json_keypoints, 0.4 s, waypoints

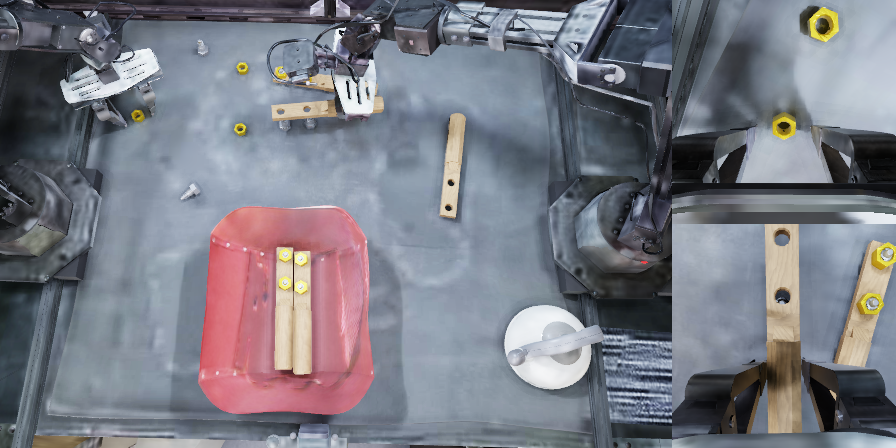R 213 -23 54, -3 25 -97, 99 11 -1, 26. L 205 337 16, 0 0 -100, 44 -90 0, 43. Camera -246 -27 831, 30 1 -95, 3 -100 0
{"right": {"points": [216.5, -52.9, 170.1, 189.6, -26.0, 54.0, 235.6, -20.9, 53.7]}, "left": {"points": [205.6, 337.1, 136.4, 219.5, 308.5, 16.5, 191.3, 365.3, 16.4]}}

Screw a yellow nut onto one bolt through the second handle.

{"right": {"points": [216.5, -55.2, 168.8, 202.5, -26.9, 52.6, 222.4, -24.6, 52.5]}, "left": {"points": [206.0, 337.6, 137.0, 209.5, 327.8, 17.1, 200.8, 345.9, 17.0]}}
